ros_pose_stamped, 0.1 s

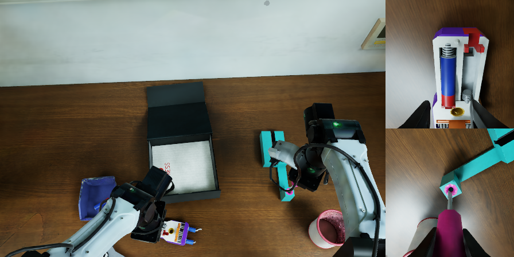R 319 -278 160, -1 0 -100, 83 -56 -1, 21. L 231 101 57, -4 -9 -99, 97 -23 -1, 31. Camera 60 -7 941, 47 0 -88, -3 -100 -1
right_pose: {position: {x: 0.3188, y: -0.2779, z: 0.1600}, orientation: {x: -0.882, y: -0.470, z: 0.006, w: 0.003}}
right_gripper: {position: 0.0208}
left_pose: {position: {x: 0.2308, y: 0.1010, z: 0.0572}, orientation: {x: 0.784, y: 0.619, z: -0.043, w: 0.025}}
left_gripper: {position: 0.0312}

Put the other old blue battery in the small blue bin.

right_pose: {position: {x: 0.3187, y: -0.2776, z: 0.1603}, orientation: {x: -0.882, y: -0.470, z: 0.006, w: 0.003}}
right_gripper: {position: 0.0072}
left_pose: {position: {x: 0.2276, y: 0.1020, z: 0.0417}, orientation: {x: 0.786, y: 0.616, z: -0.049, w: 0.011}}
left_gripper: {position: 0.0292}
